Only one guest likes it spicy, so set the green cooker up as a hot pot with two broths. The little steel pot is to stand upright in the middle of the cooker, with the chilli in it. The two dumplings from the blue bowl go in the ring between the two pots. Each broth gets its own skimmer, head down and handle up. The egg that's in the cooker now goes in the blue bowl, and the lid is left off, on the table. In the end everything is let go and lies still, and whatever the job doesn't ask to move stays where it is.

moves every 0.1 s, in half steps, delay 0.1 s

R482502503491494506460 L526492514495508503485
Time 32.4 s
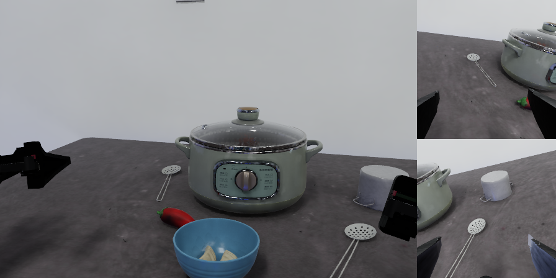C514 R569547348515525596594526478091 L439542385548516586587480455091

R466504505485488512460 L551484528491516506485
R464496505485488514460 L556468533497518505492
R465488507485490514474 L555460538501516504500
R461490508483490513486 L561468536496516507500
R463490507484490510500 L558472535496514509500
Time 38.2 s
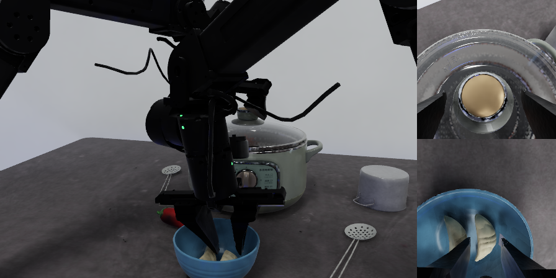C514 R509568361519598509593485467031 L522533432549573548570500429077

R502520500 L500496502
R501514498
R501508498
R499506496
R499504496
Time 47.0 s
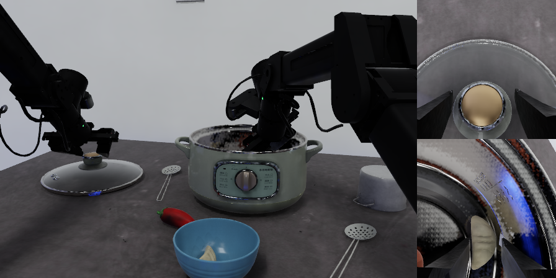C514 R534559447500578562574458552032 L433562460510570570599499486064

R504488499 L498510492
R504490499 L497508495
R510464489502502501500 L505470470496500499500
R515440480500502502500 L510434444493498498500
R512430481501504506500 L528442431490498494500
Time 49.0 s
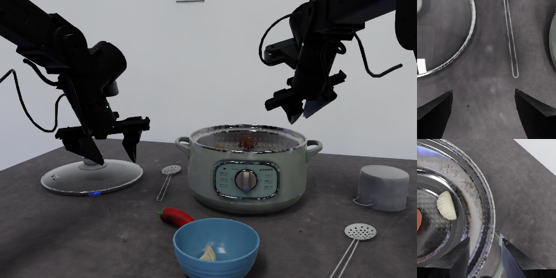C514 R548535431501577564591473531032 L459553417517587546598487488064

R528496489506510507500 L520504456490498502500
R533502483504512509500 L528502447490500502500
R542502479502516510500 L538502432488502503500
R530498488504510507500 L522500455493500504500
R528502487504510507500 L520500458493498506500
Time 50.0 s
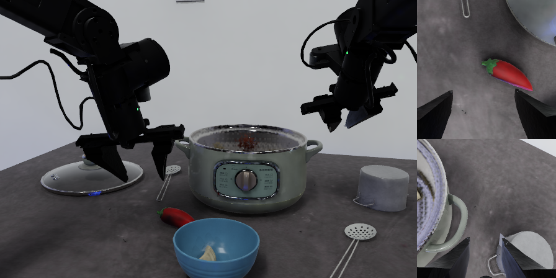C514 R565538422507575566598482510032 L475553393517593533598488484064

R536520480504514509500 L537500437494506508500
R526512489505510505500 L521500460496502507500
R525512492506510507500 L519500460496500507500
R528518487506512507500 L527500452498502509500
R537526482504516509500 L537500437496506509500
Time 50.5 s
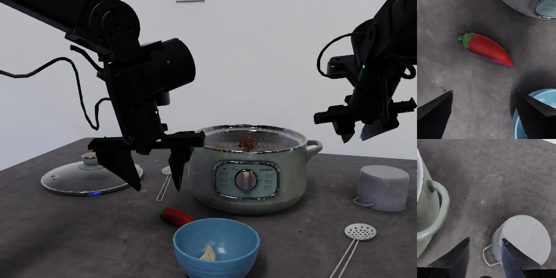C514 R571543418509574566599488501032 L483553382515595528597491479064

R526516489505512505500 L519500460498502509500
R525514492506510507500 L517500463500500508500
R528518489506512507500 L525500454502502510500
R535524485506514507500 L533500442501504510500
R526516489505510505500 L519500462500502508500
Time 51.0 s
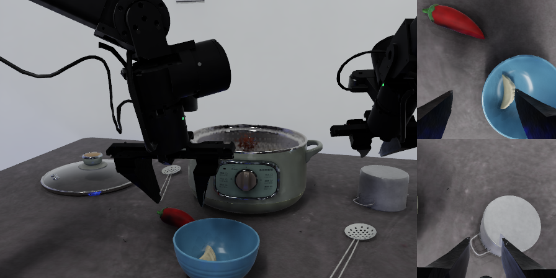C514 R579549413512574566599493489032 L493553369512596525596495473064

R519510493505508505500 L511500472502500508500
R517508494505508505500 L512500474504500507500
R516510492505508505500 L511500472504500507500
R513508495505506503500 L507500480504498507500
R512504497 L505500486504498507500
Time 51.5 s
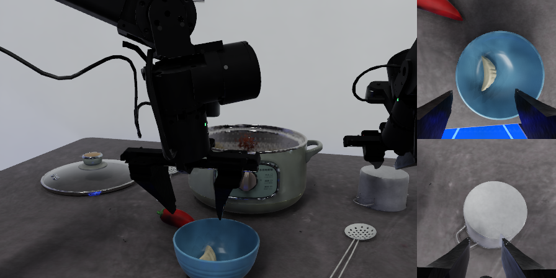C514 R584554411515573566598497481032 L498553360510596525596498471064

R510502498502502501500 L501500489503500505500
R508502498502502501500 L500500492503500505500
R507502496502504501500 L502498491503500505500
R507504496 L502500491503498505500
R508504498502502501500 L500500492503498505500
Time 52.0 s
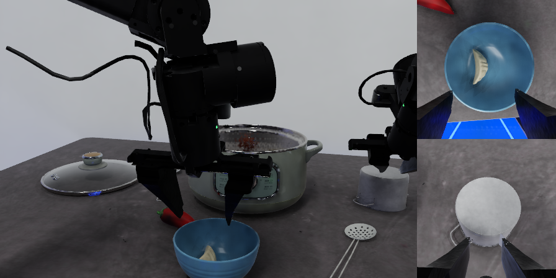C514 R586555410515573567598499479032 L500553357509597525595499470064

R506500499 L497500497503498505500
L494500501503500505500
L493500504503500505500
L491500504
L491500504
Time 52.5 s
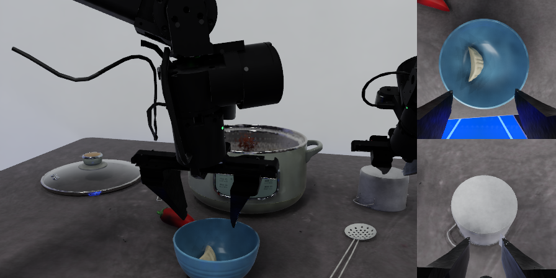C514 R587556409516573567597500477032 L502553356508597525595499470064

L493500504
L494500501
hold
hold
hold
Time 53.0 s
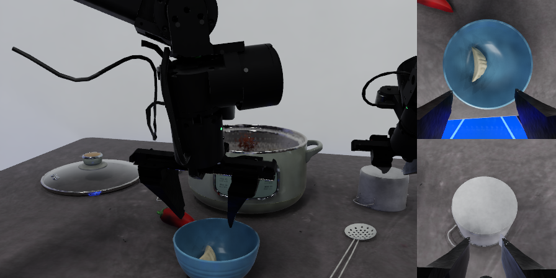C514 R587555409516572567597500478032 L501553356507596526595502470064

hold
R500500500500500500540 L502528514493500506467
R500500500500500500540 L505552526487500514467
R500500500500500500540 L504554524485502514480
R500500500500500500525 L504544516488502509500
R500500500500500500512 L505538511489504505500
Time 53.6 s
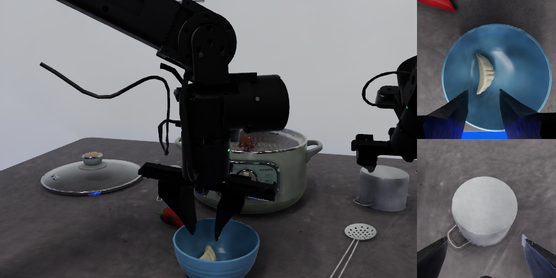C514 R587555409516572567597500478083 L501561361498598521595508471031

L505538511490502502500
L504530507492502502500
L505524503
L502522501
L500520500
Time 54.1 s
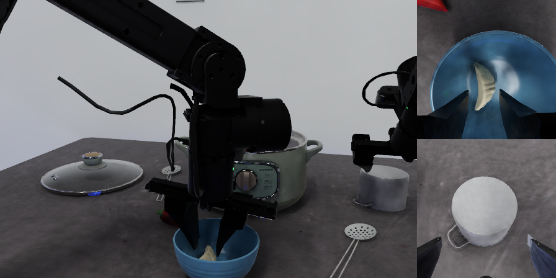C514 R587555409516572567597500478090 L501568363495599516595510470031

L500520500
L500520500
L500520500
L500518498
L501512498
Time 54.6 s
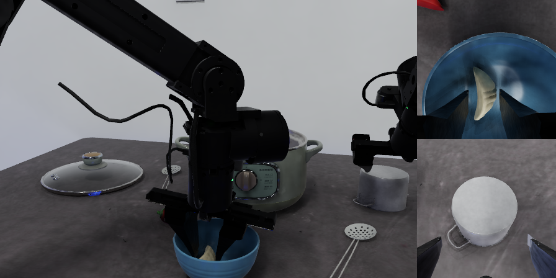C514 R587555409516572567597500478090 L501572364495599516595510469031

L501506498
L501504498
L501504498
hold
hold
hold
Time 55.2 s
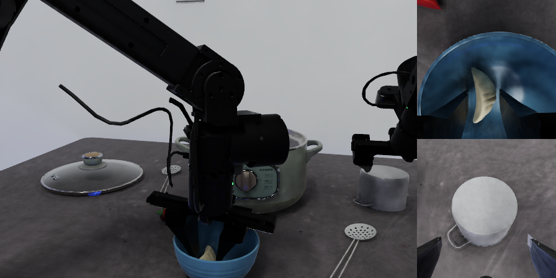C514 R587555409516572567597500478090 L501573363495599516595510469031

hold
hold
L498500500500500500469
L498500500500500500469
L498500500500500500480
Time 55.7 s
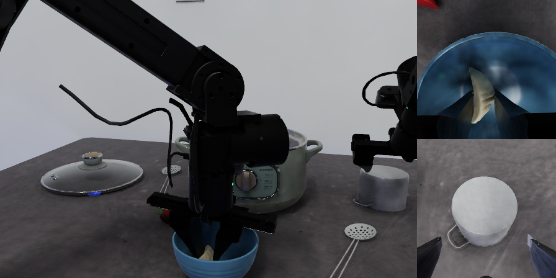C514 R587555409516572567597500478090 L501573363496599515595509469021

L498500500500500500481
L498500500500500500481
L498452500
L500406502
L510382524498498492490
L515390542495496487490
L521414567493498481490
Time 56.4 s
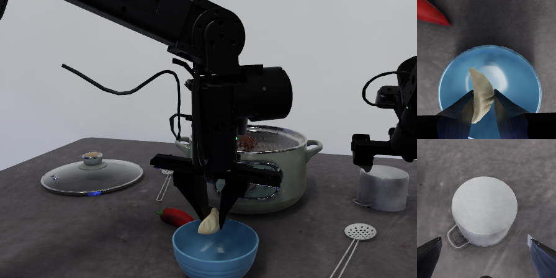C514 R587555409516572567597500478090 L503559365499599515595506469021

L528428584495500474490
L535436588499504471490
L539438589500506469490
L542438590502510468490
L544440592507512469490
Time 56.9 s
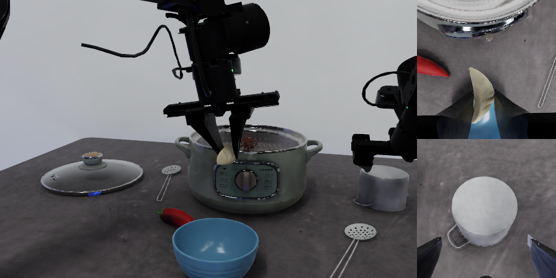C514 R587555409516572567597500478090 L510541386519597513595485472021

L543458580510512473490
L544476565510514475490
L547484562511514477490
L536486542508510483490
L537498540510510483490
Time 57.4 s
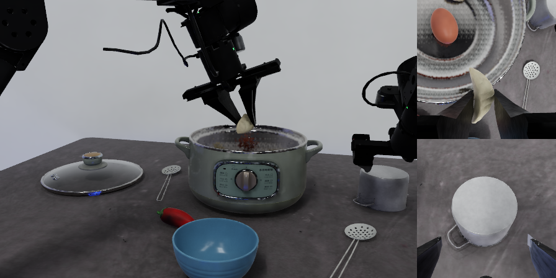C514 R587555409516572567597500478090 L519532405540590516587468464021

L547506548512512481490
L558510564514514476490
L541506545512510482490
L538514536513510484490
L547526538512512482490
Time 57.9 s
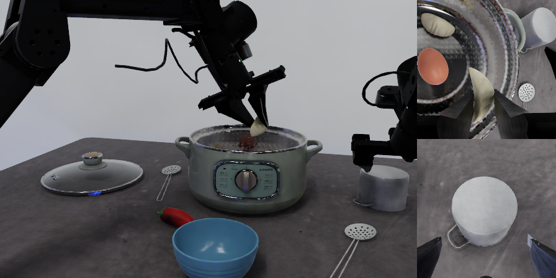C514 R587555409516572567597500478090 L527535417552583520580461455021

L551542547514512482490
L535530530510508489490
L527532518506506492490
L527540508504504493490
L525552508503504495490
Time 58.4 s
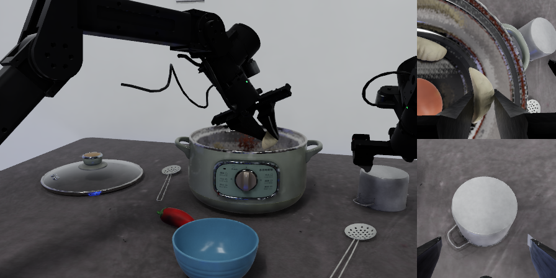C514 R587555409516572567597500478090 L533544423559578521575458448021

L522546507
L518522506503502495490
L520514505504502493490
L522516505503502495490
L521518503
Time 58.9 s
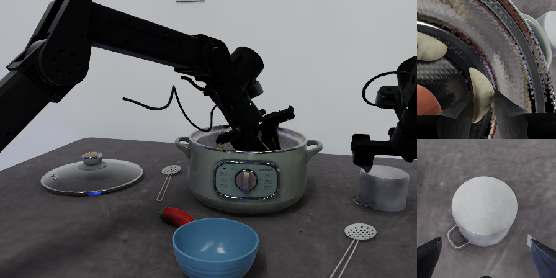C514 R587555409516572567597500478090 L535553424559578521574458448021

L519516501
L519508503
L517506504503502495490
L517506504
L519508503
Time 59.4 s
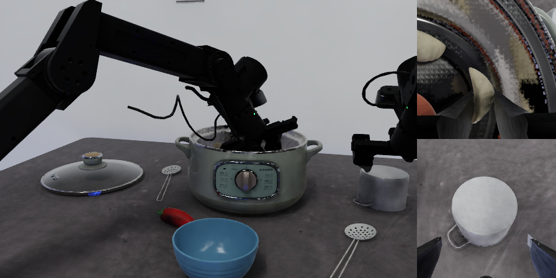C514 R587555409516572567597500478090 L537558425559578521574458448021

L517504502
L513498501
L512498499
L512498499
L512500499
L512500499
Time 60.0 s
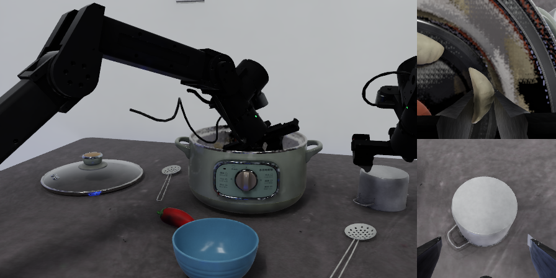C514 R587555409516572567597500478090 L538559425559578521574458448020

L508500500
L506500499
L504500499
hold
hold
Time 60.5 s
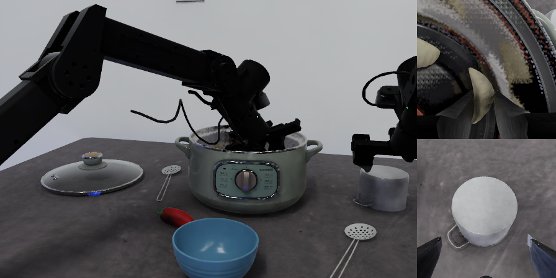C514 R587555409516572567597500478090 L539559425560577521573457447020

L500500498500500500514
L500500498500500500513
L500500498500500500510
hold
hold
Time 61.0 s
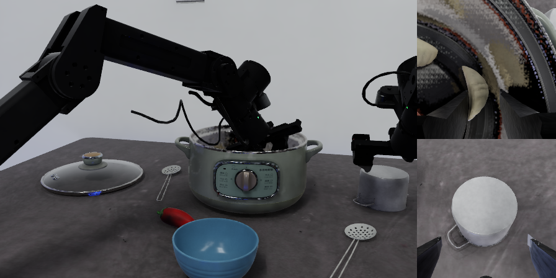C514 R587555409516572567597500478090 L540559425561577521573457447032

hold
L479470489504494507500
L459440477508488515500
L446432483514482523500
L439444495518478529500
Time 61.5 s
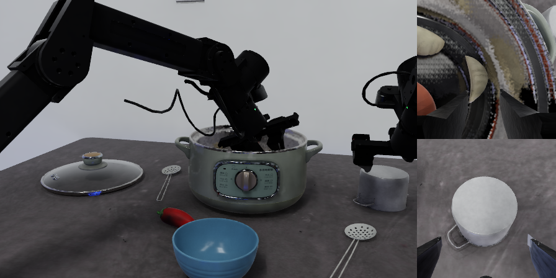C514 R587555409516572567597500478090 L536555423556579523576461448032

L428468502520476536500
L422474503520476538500
L426466502522478536500
L426460502521480534500
L451476502514486523500
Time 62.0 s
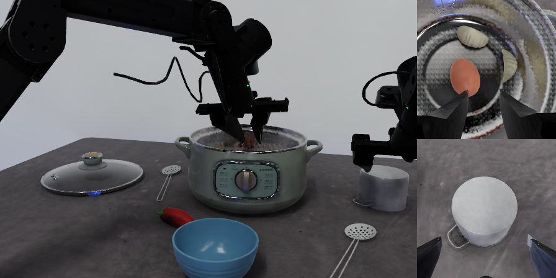C514 R587555409516572567597500478090 L521543421529584545590493457032

L474490503507492511500
L490496502
L495496503
L495494503
L495494503
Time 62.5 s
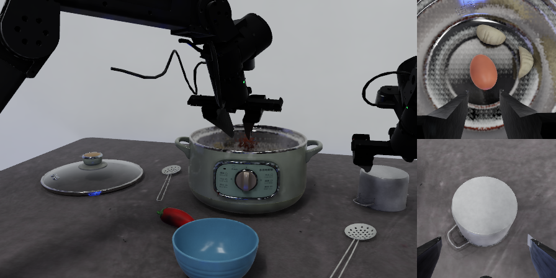C514 R587555409516572567597500478090 L517541421521584549592500460032

L495494503
L497496503
L499496502
hold
hold
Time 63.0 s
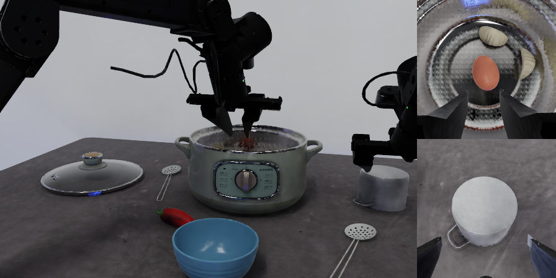C514 R587555409516572567597500478090 L517541422521584550592501461032

hold
hold
R503520520 L506526515491494498528
R506538538 L515550525484488494528
R506534533 L513554519484488496516
R506524531 L509554512487492497500
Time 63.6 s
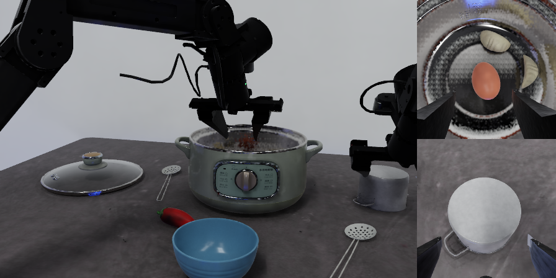C514 R588560413515573567597500478090 L518545426520586548594498466059

R505516536 L515540509491496496500
R505518534 L514538513493498496500
R504516522 L511532510495498497500
R503508518 L510528508
R503504518 L510524508
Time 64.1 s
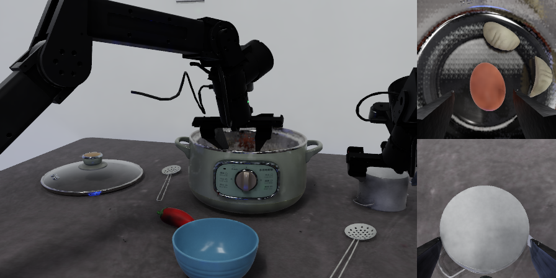C514 R589564419516572567597500478090 L519553428519588544595495470060

R502504516 L510524506
R501506512 L507524504
R501508510 L507524504
R501508512 L507526504
R501508510 L507524504
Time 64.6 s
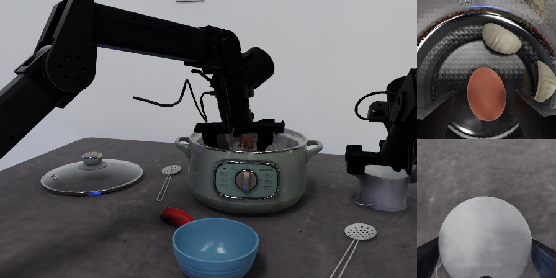C514 R590564422516572568597500478090 L520555430519587545595494471060

R500508506 L506518500
R499508502 L506512499
R498506500 L506510499
R498506500 L504510499
R498506500 L504510499
R500504500 L503510497
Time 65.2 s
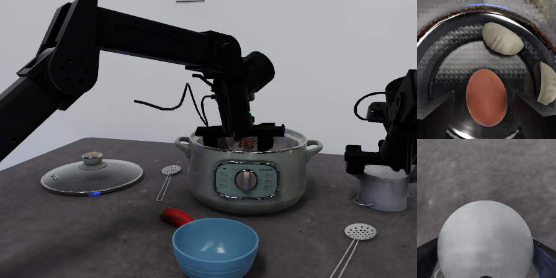C514 R590564424516572568597500478090 L520557431519587545595494471060

R500502500 L504506499
L502504500
hold
hold
hold
R500500500500500500480 L500500500498500500473
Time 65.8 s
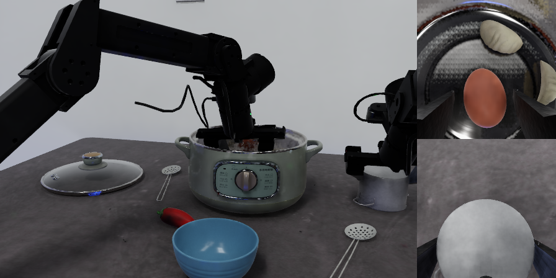C514 R590565424515572567597500478090 L521558430520588544595493470060

R500500500500500500480 L500500500498500500473
R500500500500500500481 L500500498500500500485
R500500500500500500481 L498500499500500502492
R500500500500500500481 L498500499500500502492
L498500499500500502492
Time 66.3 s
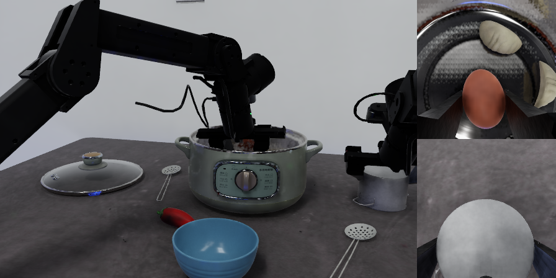C514 R590565424515572567597500478089 L521558431520588543595493470042

R492458484503504505490 L496456493
R485416467507508513490 L493412487
R481420466513512519490 L493398479503500497490
R481450474516512523490 L489416472503498495490
R479486474511512526490 L488432470501498496490
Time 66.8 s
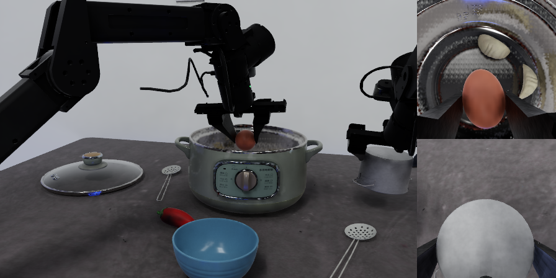C514 R588554419514571569596506474089 L520546429521587544595493469042

R479488476511512526490 L487442456496498499490
R483474482517514527490 L485452440492498502490
R483474484519514526490 L484462430489498505490
R483478484517512525490 L483476426489498505490
R483478482515512525490 L479486425489496505490
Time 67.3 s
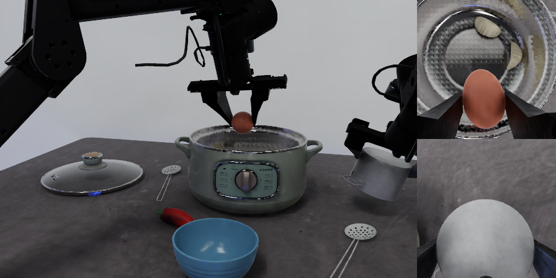C514 R582553411507568573589529465089 L517534415519590539595493469042

R483476482515512527490 L481488426491496504490
R491480490513508517490 L491488455494498501490
R491482490511508518490 L489498455496498501490
R488480485512510522490 L482506445494496501490
R483478482513510526490 L486502427494498501490
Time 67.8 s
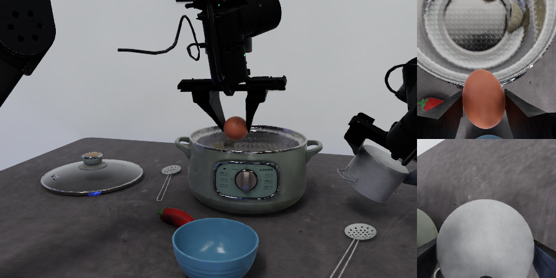C514 R579552407502564576581544461089 L513534402515593533595496470042

R489480490512506515490 L495496456
R491480490510506516490 L494506460498498499490
R488480485512508522490 L488520452496496501490
R482478480513510526490 L488524435494498501490
R489482490511506518490 L495510458
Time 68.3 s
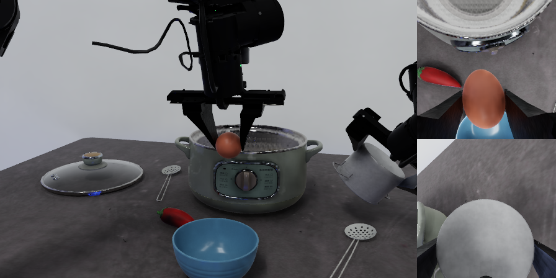C514 R575550402496560580568560458089 L510538386511596527595498470042

R489480490511506518490 L494514462498498499490
R485480483510506522490 L491524455496496501490
R482478478511508526490 L488534437495498503490
R489480488509506518490 L494518460
R489480490509504518490 L495518466498498499490
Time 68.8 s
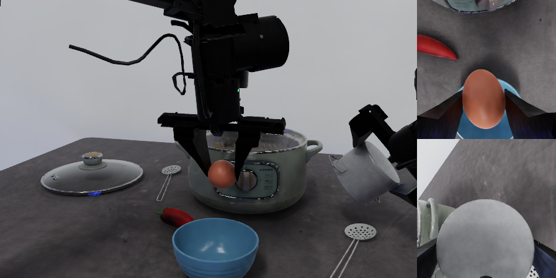C514 R571549398491556583554572457089 L507546374507597523595501469042

R484480486510504522490 L492528459498498500490
R480480480511506526490 L489540441497500503490
R487480489509504518490 L494524462
R487478489509504518490 L500532485
R484480486509504520490 L501544496
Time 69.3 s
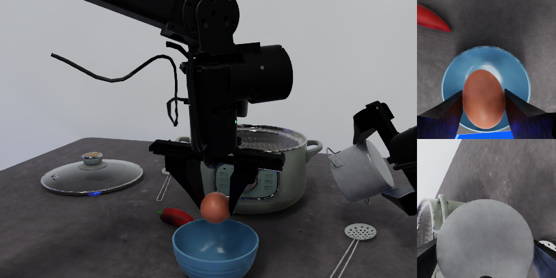C514 R568548394486551585540581458089 L504554364504598521595503468042

R482480486508504523490 L500550494
R483480490507502519490 L502542493500500498490
R490482494507500511490 L505522497
R490484494507500511490 L504518499
R490484492507502513490 L502520500
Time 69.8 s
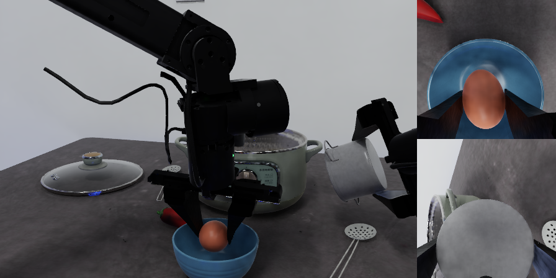C514 R565547391481547586527587458089 L504563363504598521595503468042

R490482492507502513490 L502522500
R490482494507500511490 L502518500
R490482494506500509490 L502514501
R490484494506500509490 L500514500
R490484494506500509490 L500514500
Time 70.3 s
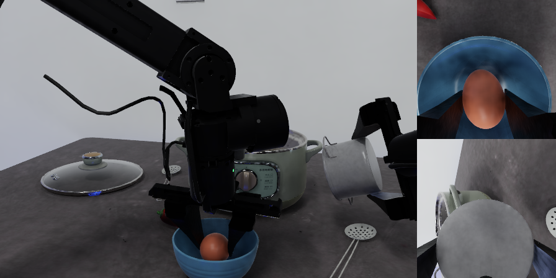C514 R563546389478545587519589459089 L504568363504598521595503468042

R493484496504500509490 L500514500
R493486498505500505490 L500508502
R496488499
R498488500
R502488501
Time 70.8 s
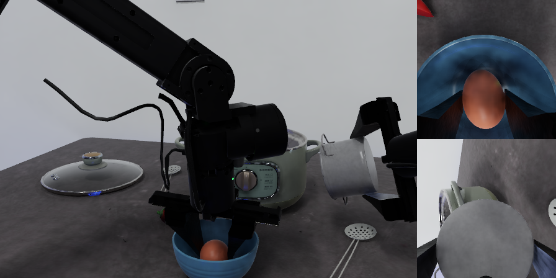C514 R561545388476544587514590459089 L504571363504598521595502469042

R502486501
R502486501
R500490500
hold
hold
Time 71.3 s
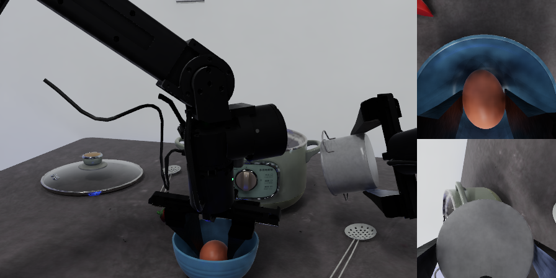C514 R561544388477542588515591461089 L504571363504598521595502469041

L502498500502498500514
L502498500500498500514
L500498500500500500509
hold
hold
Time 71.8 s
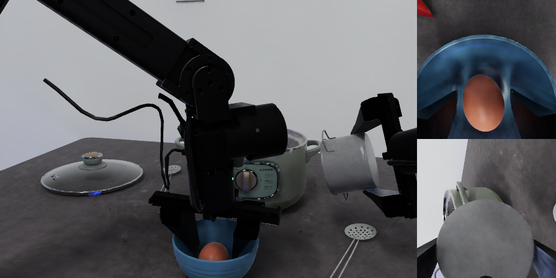C514 R561544388477542588515591461089 L504570363505598521595502469054

hold
R490498492499500513490 L500470500
R480494485500500523490 L500440500
R472490480501498529490 L500422498
R482492488501498518490 L495452497
R476490486500498525490 L487456499494504491500
